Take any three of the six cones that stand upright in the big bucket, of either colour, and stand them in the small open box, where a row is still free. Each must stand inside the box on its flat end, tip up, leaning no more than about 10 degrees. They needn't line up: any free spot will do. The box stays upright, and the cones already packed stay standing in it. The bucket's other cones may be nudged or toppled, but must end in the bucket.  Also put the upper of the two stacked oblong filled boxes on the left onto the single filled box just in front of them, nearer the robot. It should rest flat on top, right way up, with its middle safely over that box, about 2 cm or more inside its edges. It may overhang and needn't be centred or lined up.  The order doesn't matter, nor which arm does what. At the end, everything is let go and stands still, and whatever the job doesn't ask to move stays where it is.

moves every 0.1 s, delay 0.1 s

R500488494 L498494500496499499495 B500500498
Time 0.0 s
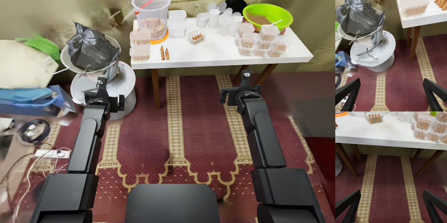C560 R571629350506551586599487500099e578609232 L435635346489555583598517501099e430608229

R499478486 L492485502493498498494
R498458479 L490469506492498497486
R501451472 L486457511491497497489
R502445471 L480449514492496497484
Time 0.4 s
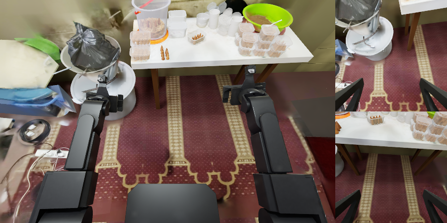C560 R570619345507554584599488500099e578609229 L435634344491570571599514500085e430607232

R502443472503500500500 L480452512491496497489
R501451477503499500500 L481455510490497497483
R501460481503499500500 L483456510489497496489
R502480488 L481455510489496497483
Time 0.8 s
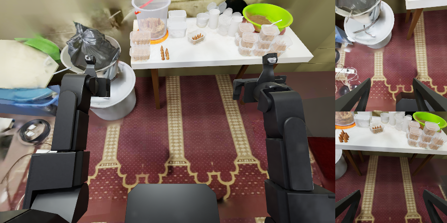C560 R570600335506552585599488500099e580608224 L430621345492584554600509502063e424603244

R501493494 L482455510489496496489
R501503496 L482459509489496496483
R501503497 L476464507488499503489
R501503497 L470476502491500510495
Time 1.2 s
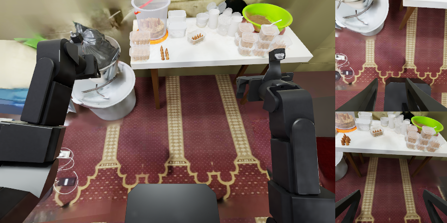C560 R570596334506551586599488500099e581608224 L428606347501593537600497506040e407588258

R501503497 L482480503493499504490
R501502498 L500489500491499497490e481455518
L487484502493499503495
L481478505496497501500
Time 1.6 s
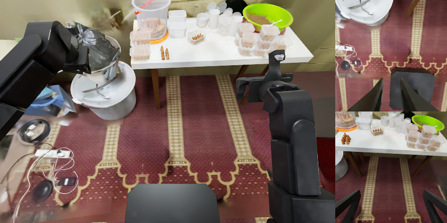C560 R570597333506551586599488500099e581608223 L424600347498597525600501505026e390564267

L489488502497498500500
L492493500497499500494
L493492500496498499494e493477505
L488487503497497500500e492472507
